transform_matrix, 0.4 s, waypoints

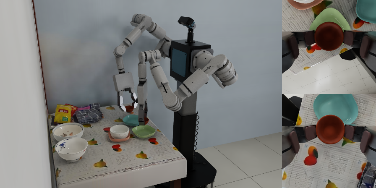R 435 -99 77, -9 32 -94, 96 27 0, 56. L 426 178 96, -1 2 -100, -53 -85 -1, 57. Camera 993 1673 881, -32 -88 -34, -94 35 0
right matrix: -0.254 0.963 -0.092 0.435 0.908 0.270 0.321 -0.099 0.333 -0.002 -0.943 0.077; gripper: 0.056
left matrix: 0.847 -0.532 -0.015 0.426 -0.531 -0.847 0.017 0.178 -0.022 -0.007 -1.000 0.096; gripper: 0.057

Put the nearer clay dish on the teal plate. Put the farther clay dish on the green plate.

right matrix: -0.029 0.999 -0.027 0.436 0.925 0.037 0.379 -0.018 0.380 -0.013 -0.925 0.085; gripper: 0.050
left matrix: 0.847 -0.532 -0.014 0.426 -0.532 -0.847 0.017 0.178 -0.021 -0.007 -1.000 0.096; gripper: 0.050
